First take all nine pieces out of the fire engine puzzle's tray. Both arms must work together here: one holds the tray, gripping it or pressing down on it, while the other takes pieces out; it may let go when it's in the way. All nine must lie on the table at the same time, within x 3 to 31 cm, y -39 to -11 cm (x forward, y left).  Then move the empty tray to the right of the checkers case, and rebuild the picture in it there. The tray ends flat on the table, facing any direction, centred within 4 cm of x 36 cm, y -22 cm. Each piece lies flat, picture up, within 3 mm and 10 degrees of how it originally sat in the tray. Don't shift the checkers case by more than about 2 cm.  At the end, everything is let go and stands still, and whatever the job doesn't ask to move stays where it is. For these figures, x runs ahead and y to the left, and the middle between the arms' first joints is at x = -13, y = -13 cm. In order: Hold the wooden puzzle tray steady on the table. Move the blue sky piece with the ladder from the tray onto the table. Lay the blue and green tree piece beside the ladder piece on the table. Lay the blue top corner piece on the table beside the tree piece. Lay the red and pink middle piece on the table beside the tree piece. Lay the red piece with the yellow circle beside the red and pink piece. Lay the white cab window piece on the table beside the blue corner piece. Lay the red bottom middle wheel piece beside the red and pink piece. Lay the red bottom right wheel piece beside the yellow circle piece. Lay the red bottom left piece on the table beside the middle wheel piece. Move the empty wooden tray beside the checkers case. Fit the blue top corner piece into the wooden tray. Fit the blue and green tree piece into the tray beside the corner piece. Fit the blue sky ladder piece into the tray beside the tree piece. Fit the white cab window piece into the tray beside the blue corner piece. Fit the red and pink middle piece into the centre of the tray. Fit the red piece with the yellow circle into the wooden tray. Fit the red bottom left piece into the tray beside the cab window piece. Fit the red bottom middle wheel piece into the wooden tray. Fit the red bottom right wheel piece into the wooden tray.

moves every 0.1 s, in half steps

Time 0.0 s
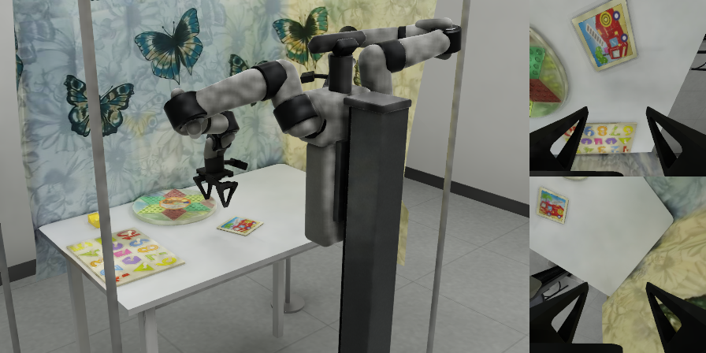C520 R550623744480596521519482597089e629559702 L466675678502600497565496424089e457587604

R494506497500490498500 L502500502502500498460
R486512488500482498500 L506502503503498496460
R473520479502470498500 L513504504509496493460
R464528472501460496500 L521508505515494488460
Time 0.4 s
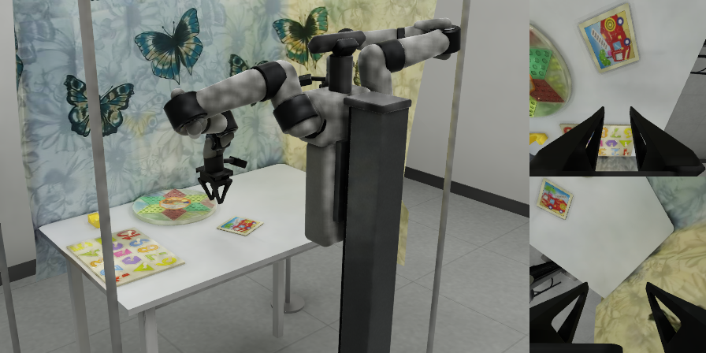C520 R547625743478595521504479598089e629559703 L467674679505600502567499425030e457587602

R462532470499458494500 L525512505516494484461e508484485
R460534469499458494500 L523512505518492484477e510480487
R462534468499460494500 L513504508518490486500
R462534466499458494500 L508500513521490487500
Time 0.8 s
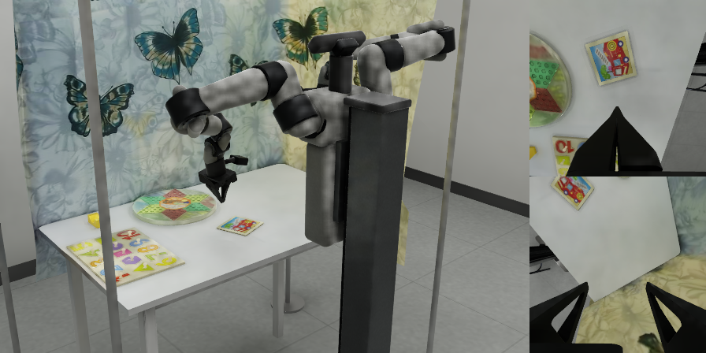C520 R540633739478596515476479595089e626560708 L471675682515598516570502429000e459584599

R456526473503456496500e477496511 L519510506518490484500
R460530469501458494500e475494511 L525514503516492484500
R459520481505460495500 L521512507518492484500e507490493
R458518483506458497500 L521512507518490484500e507490495
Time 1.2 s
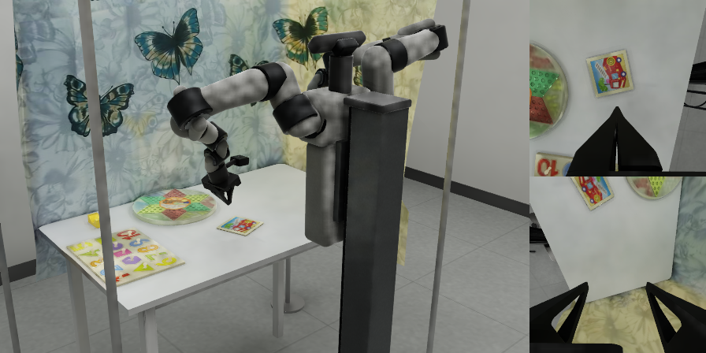C520 R531638734476596512447477582089e621560711 L476678682525592529574501433000e461583596

R467534474499460494500 L511508511519490488500
R467536476501462494500 L512502519523492487500
R467536474501460492500e458490521 L519516506518490484500
R466536472499460492500e454486518 L514522500516490484500
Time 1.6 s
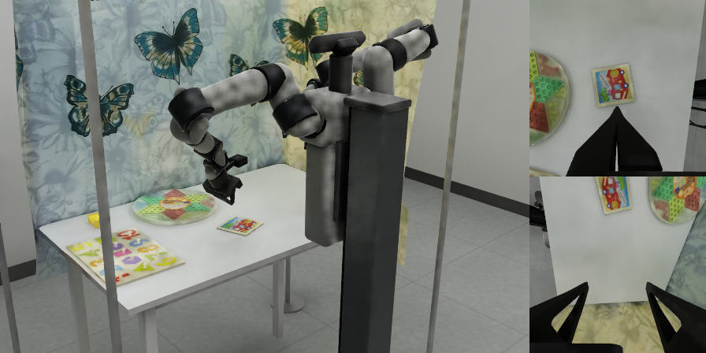C520 R525646729478597505426480564089e614560717 L478679686531584544578505437000e461584594

R461524481503460494500 L514522500518490482500
R459522479505458495500 L512524501518490482500
R467534476503458494500 L508530497516488484500
R471538473501460492500 L508528497516490484500
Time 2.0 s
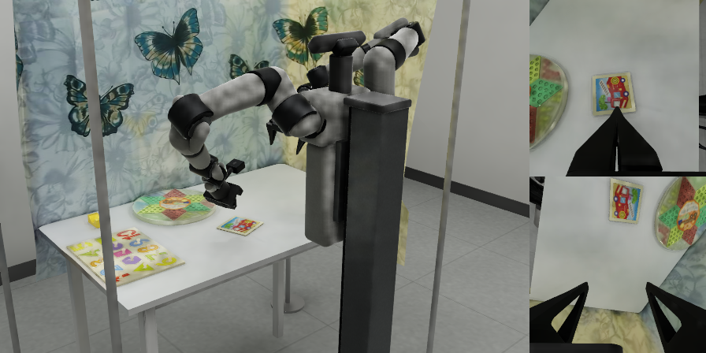C520 R516650726478598504410479538089e605560721 L480683686537573557581504442000e461588593

R471538475501462490500 L505528495516490482500
R469536474501460492500e442502523 L504528498518490482500
R467536474501458492500e442504521 L504526500516490486500
R467534476503460494500 L506524499514492486500
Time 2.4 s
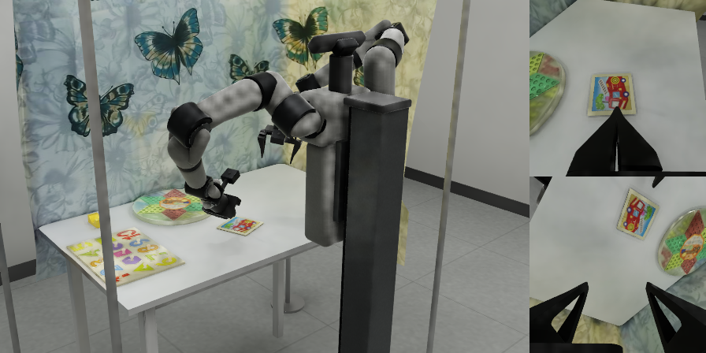C520 R509657721483599500402483511089e594562726 L480688685540563567585502447000e460592593

R463530476503460494500 L508514503511494489500
R465534474501460492500 L504510503505496493500
R463532476503460494500 L505502505503498496500
R463530476503460494500 L503500506
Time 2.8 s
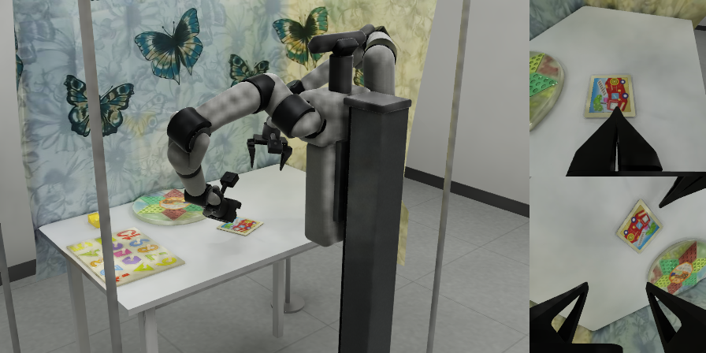C520 R502662718486599499402486485089e585564730 L480689685541559570586501449000e460595593

R465532476501458494500 L502502504
R463532476501458494500 L504502503
R465534476503460494500 L502502504
R463532474503460494500 L502500502
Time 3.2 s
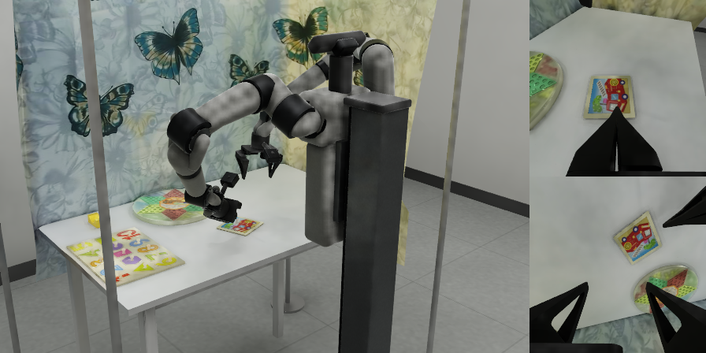C520 R494670713491600497412491454089e572570732 L480689685541558570586500449000e460596593

R465532474503460494500
R465534478503460496500
R469534478503462496500
R471532479501468496500
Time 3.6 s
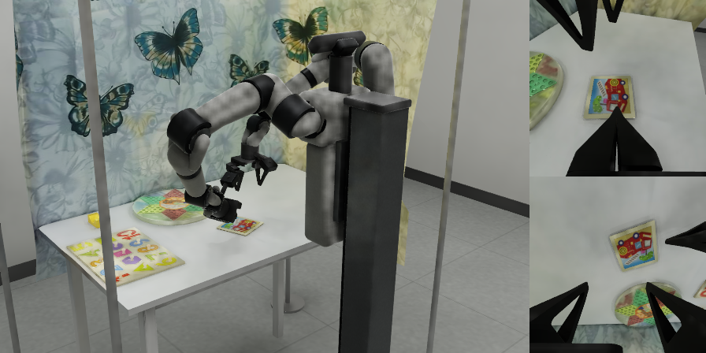C520 R488676710496600498428496431089e561576732 L480689685541558570586501449000e460596593

R478522483500476496500
R484520488500480496500
R489520493502482498500
R491518493502484498500
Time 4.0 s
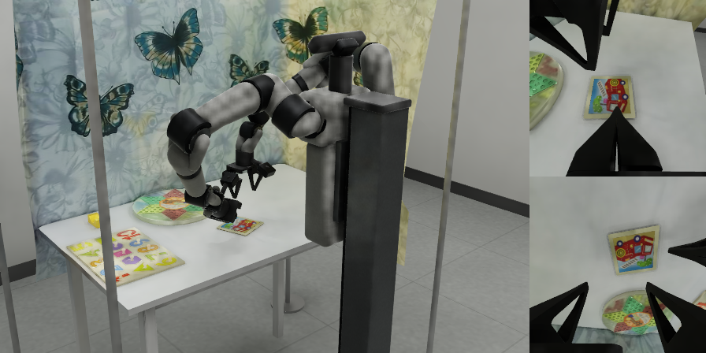C520 R485681709499600499438499421089e555580731 L480689685541558570586501449000e460596593

R493514491500486498500
R493510493500490500500
R495506495500492500500
R496508497500492500500
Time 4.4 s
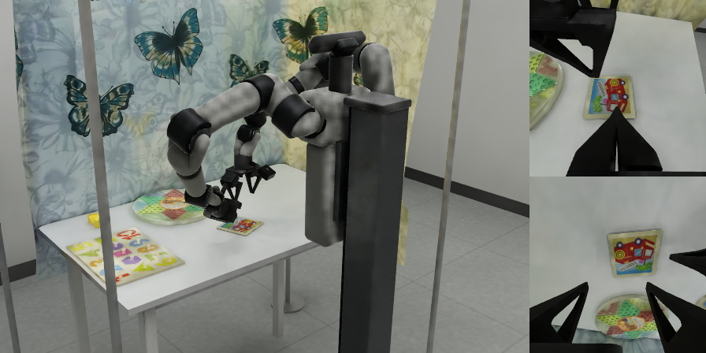C520 R485683708499600500444500417089e552582731 L480689685541558570586501449000e460596593

R496510499500490500500
R498510496500488498500
R500506496500490498500
R498502496
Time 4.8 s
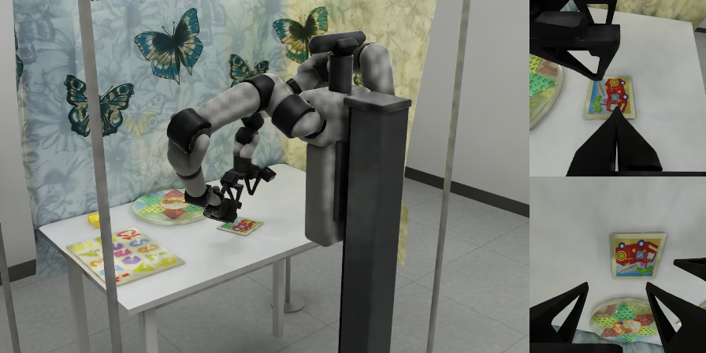C520 R485684708501600501450501414089e550583730 L480689685541558570586501449000e460596593

hold
hold
hold
R496502497498500502460 L498510502
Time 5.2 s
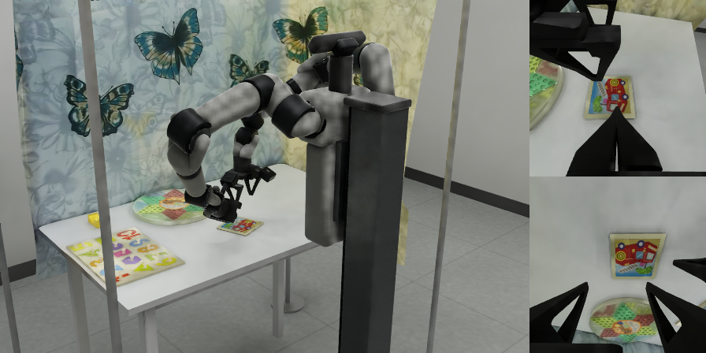C520 R484685708500600500450500413082e550584730 L480689685541558570586500449000e460596594

R494506497496500502460 L498520502
R489516493494500503467 L498538502
R485522492494500503487 L500550504502500500500
R484528486492500503500 L502540504
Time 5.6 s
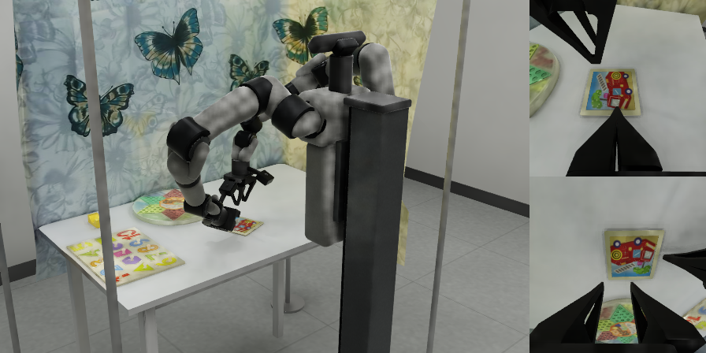C520 R482688707498600497450496414041e549587730 L479697685541558571587500450000e459602595

R482530484491500505500 L506524501
R482530486491500505500 L502512504
R484530488492500503500 L499514504
R491518491 L500510502
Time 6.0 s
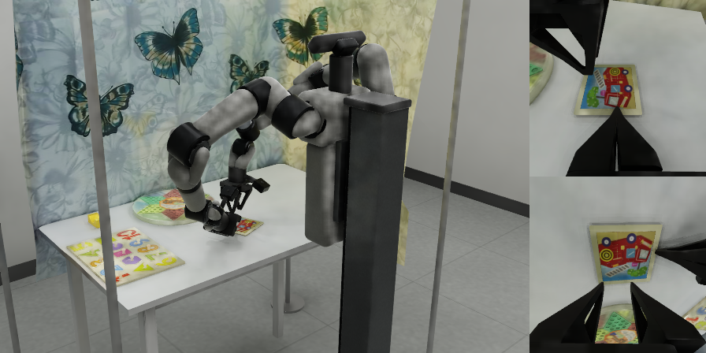C520 R479694705495600491450490414041e547593730 L480700686541558571587500450000e459605596

R493516491494498503500 L502510498
R493516493495498505500 L501512494
R496518497 L501516492
R498512496 L503518490
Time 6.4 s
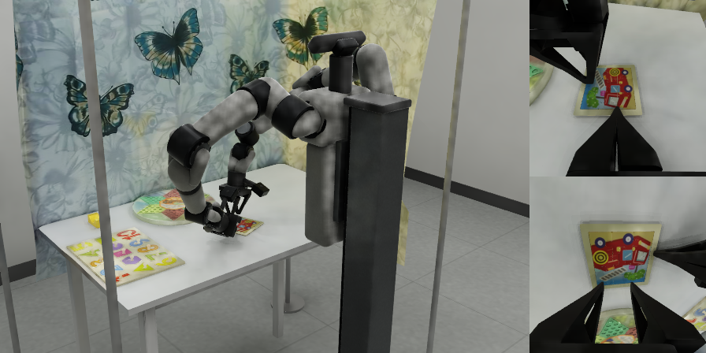C520 R477696703493599488451487414041e546596730 L480700686541556572586501450000e459606596

R498506498 L504522487
R500504500498500500500 L502524486
R500504502 L504526483
R500504502 L504530481494500501500
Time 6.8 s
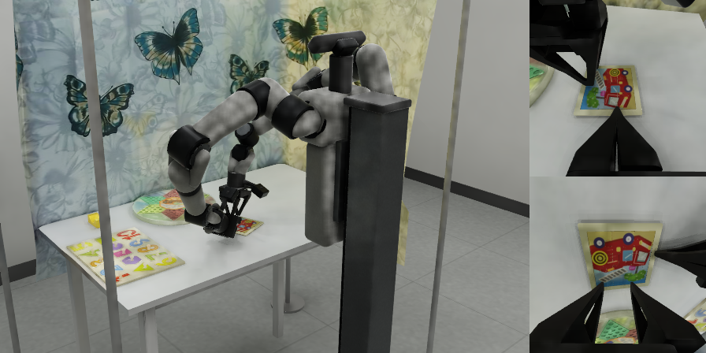C520 R477697704493599488451486414041e546596730 L480700686541554573586502450000e459606596

L505532479492500501500
L505534479492500501500
L505534479490500501500
L505532479490500501500
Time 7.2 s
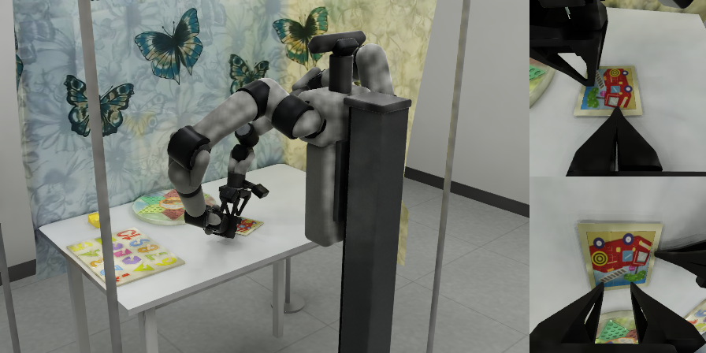C520 R477697703493599488451486414041e546597730 L480700686541554574586503450000e459607596

L505532479490500501500
L505532479490500501500
L505532479490500501500
L505532479490500501500
L505532479488500501500
L505532479488500501500
R502506502 L505532479490500499500
R506512501 L505532477488500499500
R506514499 L505532477488500501500
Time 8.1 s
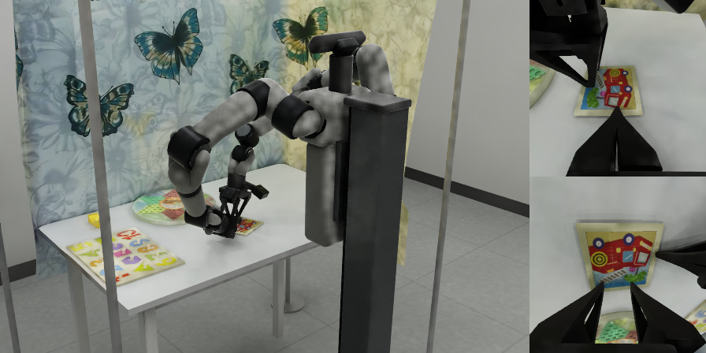C520 R477698703493599487451485414041e546597730 L480700686541554574586503450000e459607596

R506516501 L505532479488500501500
R504514501 L505532477488500499500
R504514501 L503532477490500499500
R501510496 L505532479490500499500
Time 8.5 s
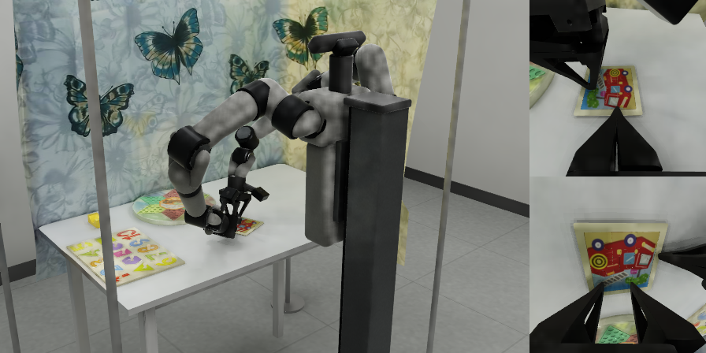C520 R477700703493599487451485414041e546599730 L480700686541554574586503450000e459607596

R501508492 L504532479488500501500
R499504490 L503532477488500501500
R499504490 L505532479488500501500
R501498496 L505532477488500499500
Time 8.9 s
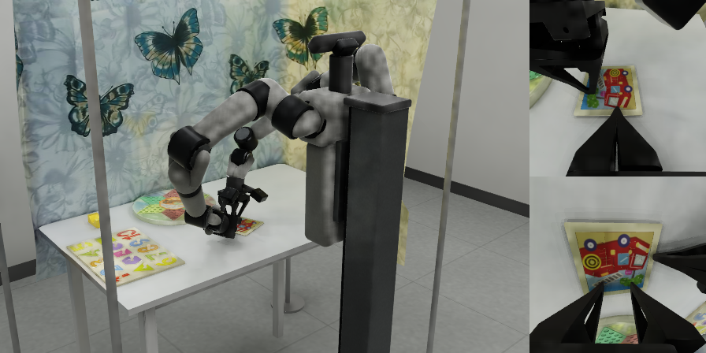C520 R476700701492599487452485414041e545599729 L480700686541554574586503450000e459607596

R502490500 L505532477488500499500
R507480511 L505532477488500501500
R514472516 L503532477488500501500
R517478526 L505532477488500501500
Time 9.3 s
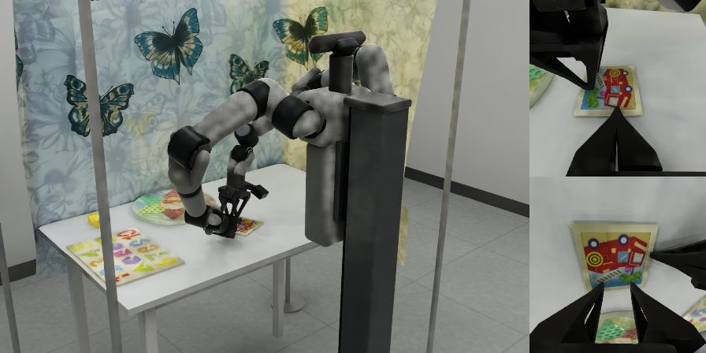C520 R477697703492599487452485413041e546597730 L480700686541554574587503450000e459607596

R517488524 L505532477488500501500
R514494516 L505532477488500501500
R511496507 L503532477488500501500
R506502503 L505532477488500499500
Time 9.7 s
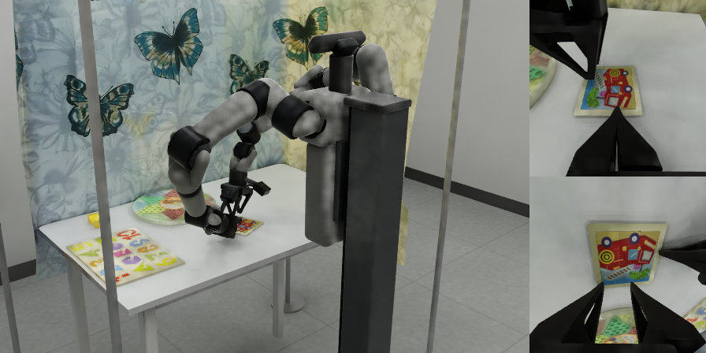C520 R479696706493599488451486414041e548595731 L480700686541553574587504450000e459607596

R506508501 L505532477488500499500
R506508499 L505532477488500501500
R504508501 L503532477488500501500
R504512501 L505532477488500499500
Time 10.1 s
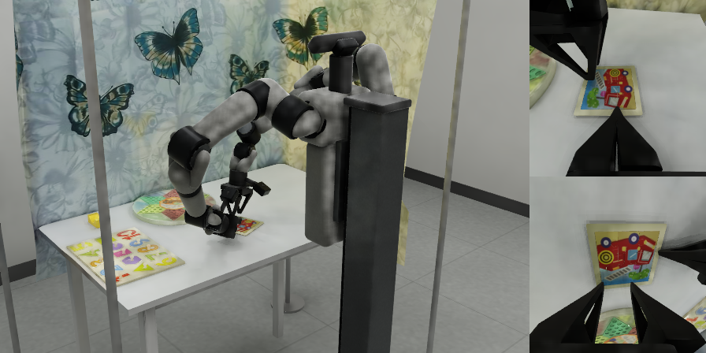C520 R479697706493599487451485414041e548596731 L480700686540553574587504450000e459607596

R504510501 L505532477488500499500
R504506498 L505532477488500501500
R504504500 L503532477488500501500
R504504500 L505534477488500499500
R504502500 L505532477488500499500
R504502500 L505532477488500501500
R504502500 L503532477488500501500
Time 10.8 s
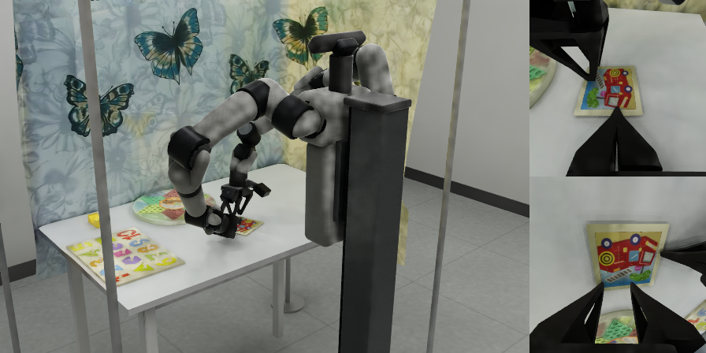C520 R479697706493599487451486414041e547596731 L480700686540553574587504450000e459607596

L505532477488500501500
L505532477488500499500
L505532477488500499500
R500504502 L505532477488500501500
R500506504 L503532477488500501500
R500510502 L505532477488500499500
R500512502 L505532477488500499500
R500514500 L505532477488500501500
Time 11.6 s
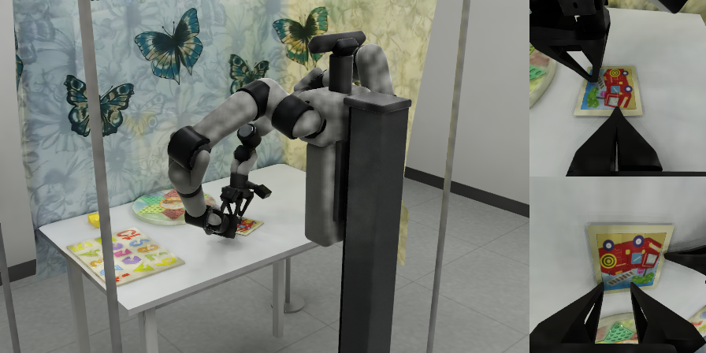C520 R479699706493599487451486414041e547597730 L480700686540553574587504450000e459607596

R500512498 L503532477488500501500
R500512500 L505532477488500499500
R498512500 L505532477488500499500
R498508502 L505532477488500501500
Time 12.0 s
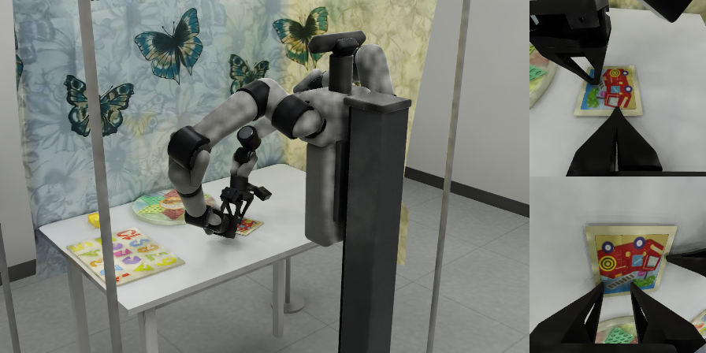C520 R479701706493599487451486414041e547598730 L480700686540553574587504450000e459607596

R498508502 L503532477488500501500
R498508500 L505532477488500499500
R498508500 L505532477488500499500
R498508498 L503532477488500501500
R498508498 L503532477488500501500
R498508498 L505532477488500499500
R498508496 L505532477488500501500
R498508498 L505532477488500501500
R498506498 L505532477488500499500
R498508496 L505532477488502499500
R498508496 L505532477488502501500
R498508498 L503532477488500501500
R498506496 L503532477488500501500
R498508496 L505532477488502499500
R498498498 L503532477488502499500
R498490500 L503532477488500501500
R498474500 L503532477488500501500
R498460500 L503532477488500501500
R499474506 L503532477488500501500
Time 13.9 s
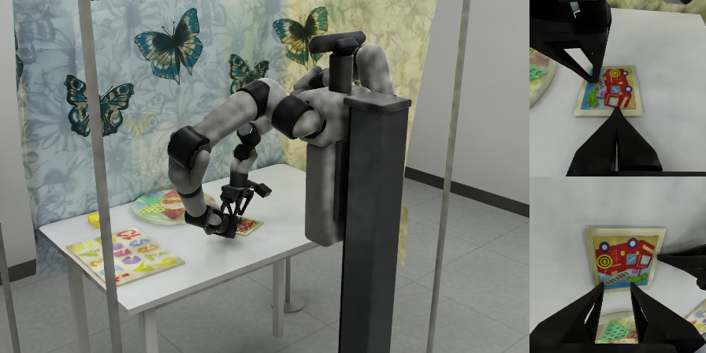C520 R479697705493599487452485413041e547596730 L480700686540553574587503450000e459607596

R501498510 L505532477488502501500
R501504508 L505532477488502501500
R500508502 L505532477488500501500
R499510504 L503532477488500501500
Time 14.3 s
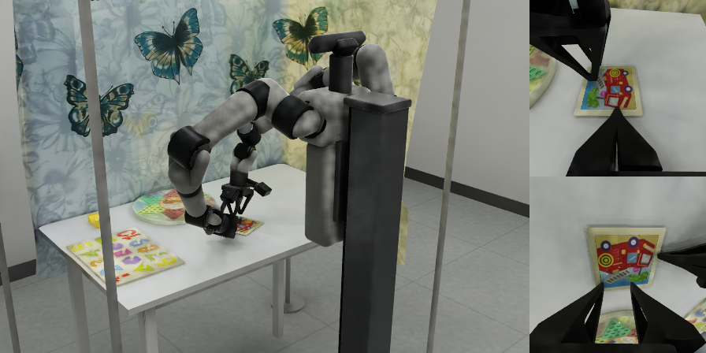C520 R479697705493599487452486414041e547595731 L480700686540554574587503450000e459607596

R499508504 L505534477488502499500
R496502502 L505532477488502501500
R496500500 L503532477488500501500
R496500500 L503532477488500501500
R496500500 L505534477488502499500
R496500500 L505532477488502501500
L503532477488500501500
L503532477488500501500
L505532477488500501500
R498502502 L505532477488502499500
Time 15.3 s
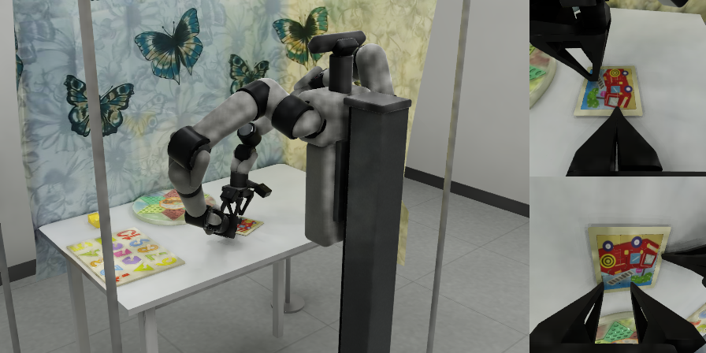C520 R480698706494599488451486414041e547596731 L480700686540554574587503450000e459607596

R500506502 L505532477488502499500
R500508502 L503532477488500501500
R500508500 L503532477488500501500
R500510500 L503532477488500501500
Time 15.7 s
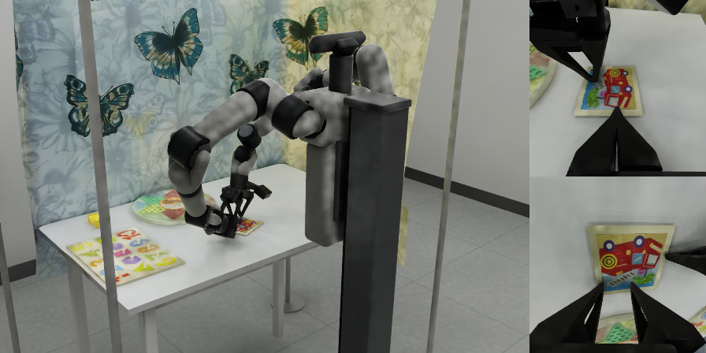C520 R479699706493599488451486414041e547597730 L480700686540554574587503450000e459607596

R500510498 L505532477488502499500
R500510498 L505532477488502499500
R500510500 L503532477488500501500
R500506500 L503532477488500501500
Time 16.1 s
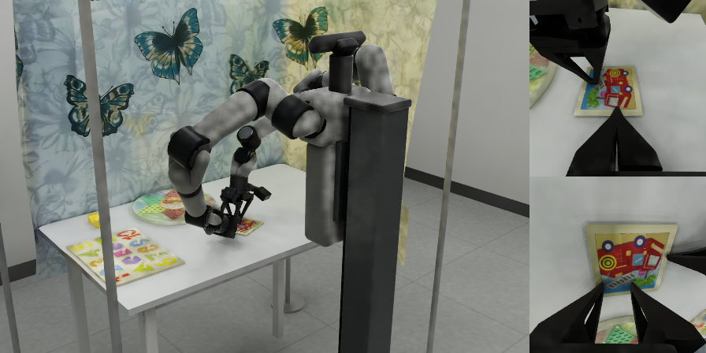C520 R479701706493599487451486414041e547598730 L480700686540554574587503450000e459607596

R502506500 L503532477488500501500
R500506498 L505532477488502499500
R500506498 L505532477488502499500
R500504496 L503532477488500501500
R499504494 L503532477488500501500
R500504496 L503532477488500501500
R499504494 L505532477488502499500
R499504494 L505532477488502499500
R499504494 L503532477488500501500
R499504494 L503532477488500501500
R499504494 L503532477488500501500
R499504494 L505534477488502499500
R499504494 L505532477488502499500
R499504494 L503532477488500501500
R499502494 L503532477488500501500
R497498494 L503532477488500501500
R497494494 L505532477488502499500
R497492494 L505532477488502499500
R496490497 L503532477488500501500
R498490496 L503532477488500501500
R500492496 L503532477488500501500
R500494496 L505532477488500499500
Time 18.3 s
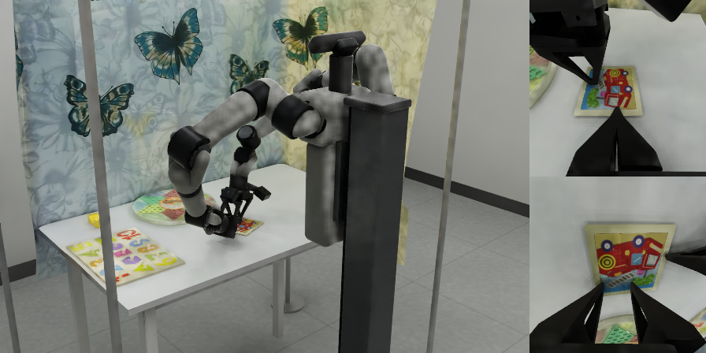C520 R479700706493599487451486414041e547598730 L480700686540553574587504450000e459607596

R500496496 L505532477488502499500
R500496498 L503532477488502501500
R500496496 L503532477488500501500
R500496498 L503532477488500501500
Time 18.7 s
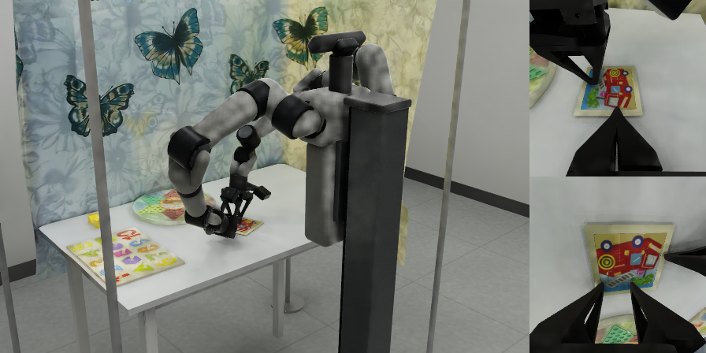C520 R479700705493599488451486414041e547598730 L480700686540553574587503450000e459607596

L503532477488500501500
L505532477488502499500
L505532477488502499500
L503532477488500501500
R500498498 L503532477488500501500
R498496496 L503532477488500501500
R498496496 L505532477488502501500
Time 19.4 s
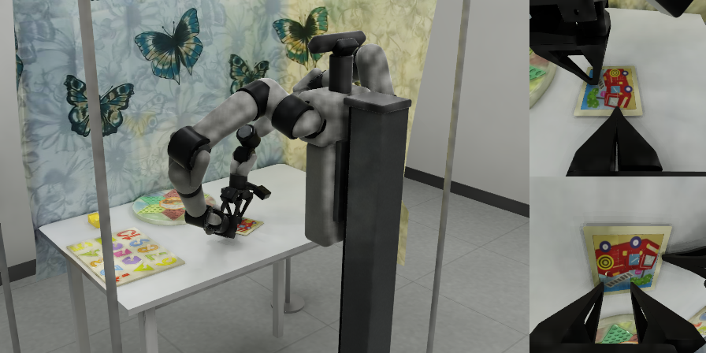C520 R479699705494599488451486414041e547597730 L480700686540553574587503450000e459607596

R498498498 L505532477488502499500
R494500499 L503532477488500501500
R490498501 L503532477488500501500
R488498501 L503532477488500501500
R491502507 L505532477488502499500
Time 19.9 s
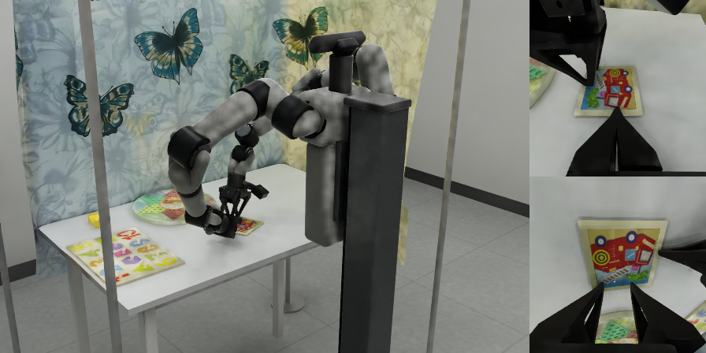C520 R477698705493599488451486414041e546597730 L480700686540554574587503450000e459607596

R495504507 L505532477488502499500
R493502505 L503532477488500501500
R494500503 L503532477488500501500
L503532477488500501500
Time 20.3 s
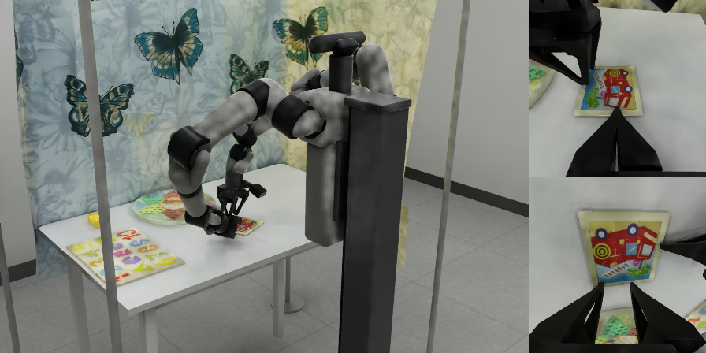C520 R476698706493599488451486414041e545597729 L480700686540554574587503450000e459607596

R505504505 L505532477488502501500
R507504509 L505532477488502499500
R510504513 L503532477488500501500
R508504513 L503532477488500501500
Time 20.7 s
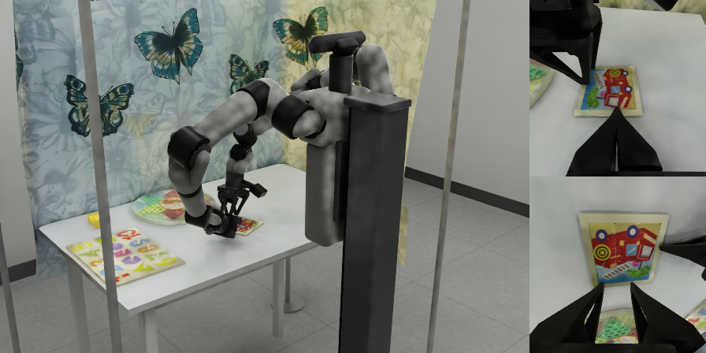C520 R476698706493599487451485414041e545597729 L480700686540554574587504450000e459607596

R510504513513500492507 L503534477488500501500
R507504511528498484507 L505532477488500499500
R502502504521498489505 L505532477488502499500
R493498493 L505532477488502501500
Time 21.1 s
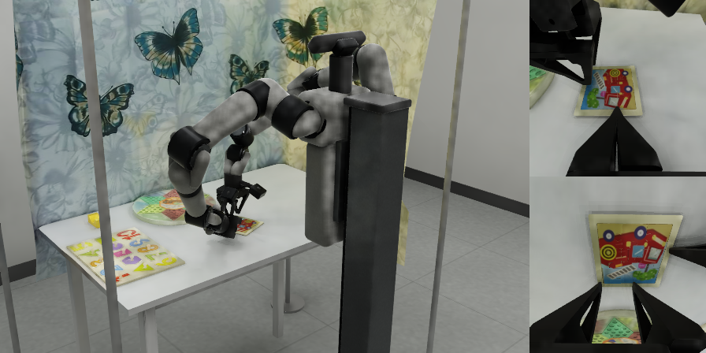C520 R477698707499600499452499412047e542596727 L480700686540554574587503450000e459607596

R502502504 L503532477488500501500
R505504505 L503532477488500501500
R505504507 L505532477488500499500
R505504507 L505532477488502499500
R505504505 L503532477488500501500
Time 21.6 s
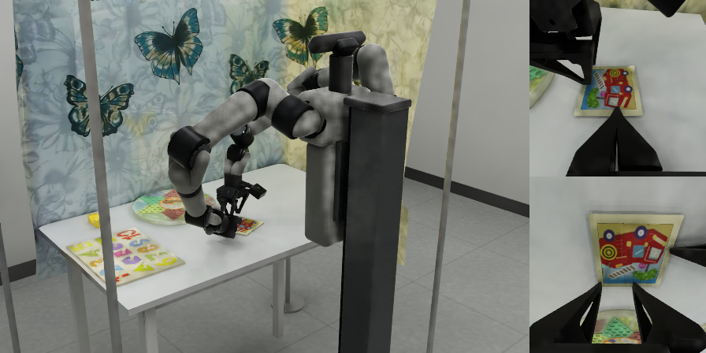C520 R477698707499600500452499412047e542596727 L480700686540554574587503450000e459607596

R502502504 L503532477488500501500
L503532477488500501500
L505532477488502501500
L505532477488502501500
R503504490492500503494 L505532477488500499500
R505504479485502508494 L503532477488500501500
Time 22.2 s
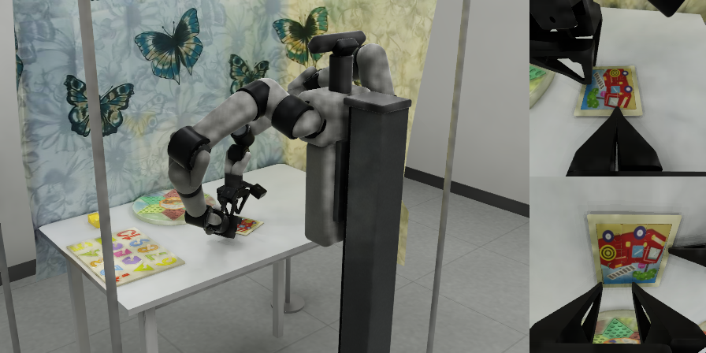C520 R477698707497600496451495413043e543596728 L480700686540554574587504450000e459607596

R508510481483502510500 L503532477488500501500
R507514477483500508500 L505532477488502499500
R506514485491498505500 L505532477488502499500
R503510492 L503532477488500501500
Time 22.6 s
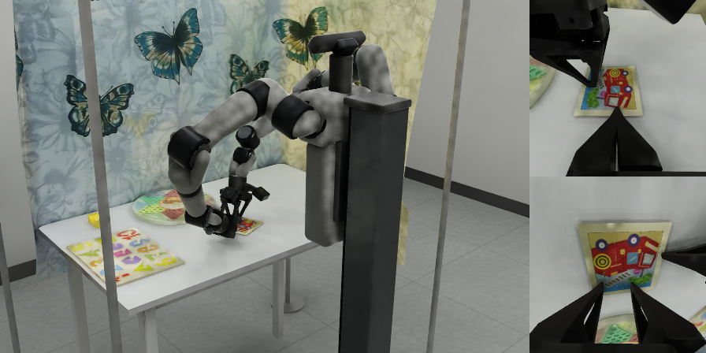C520 R478700705493599488450486414041e546598730 L480700686540554574587504450000e459607596

R497506488 L503532477488500501500
R496504484 L503532477488500501500
R494504483 L505532475488502499500
R491502479 L505534475488502499500
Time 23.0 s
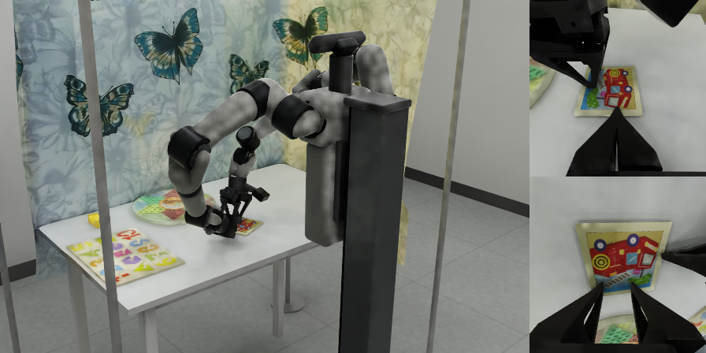C520 R478700704492599488450485414041e546598730 L480700686540554574587504450000e459607596

R493494479 L503532477488500501500
R496486480 L503532477488500501500
R501476494 L503532477488500501500
R507468505 L505532477488502499500
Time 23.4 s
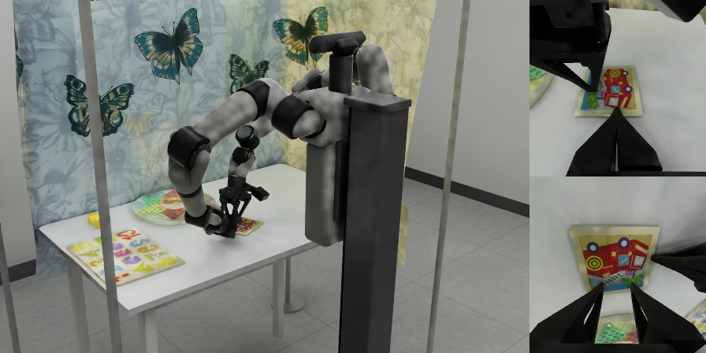C520 R477699702492599487451485414041e546597730 L480700686540554574587504450000e459607596

R509476521 L505532477488502499500
R510488519 L503532477488500501500
R507492507 L503532477488500501500
R504492498 L503532477488500501500
